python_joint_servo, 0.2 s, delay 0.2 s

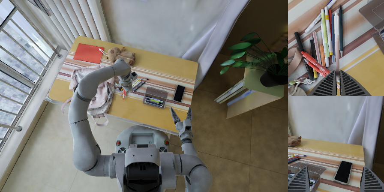R joints -128 3 9 -162 5 -16 6, 335 -265 198, 93 -1 -38, 0 -100 1, 119. L joints -54 17 128 -74 -111 62 -2, 519 115 70, 1 1 -100, -75 -66 -1, 8. Camera 52 2 1277, 33 -1 -94, -1 -100 1
right.servo_j([-2.238, 0.061, 0.155, -2.835, 0.094, -0.284, 0.099])
right.gripper.move(0.119)
left.servo_j([-0.940, 0.291, 2.240, -1.297, -1.937, 1.085, -0.043])
left.gripper.move(0.008)

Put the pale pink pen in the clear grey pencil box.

left.servo_j([-0.947, 0.280, 2.235, -1.322, -1.891, 1.080, -0.082])
left.gripper.move(0.000)
